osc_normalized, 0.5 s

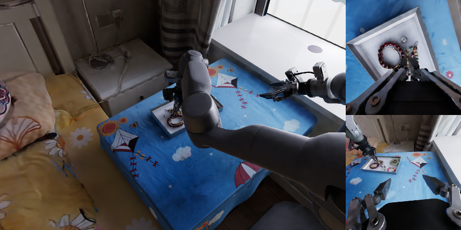R 416 -202 179, 81 15 -57, 18 -98 0, 88. L 662 85 32, 20 12 -97, 84 -53 10, 8. Camera 48 581 904, 52 -41 -75, -62 -78 0

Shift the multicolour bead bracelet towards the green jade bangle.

[0.000, 0.000, 0.000, 0.000, 0.000, 0.000, -1.00, 0.005, -0.001, 0.144, 0.000, 0.000, 0.000, 1.00]
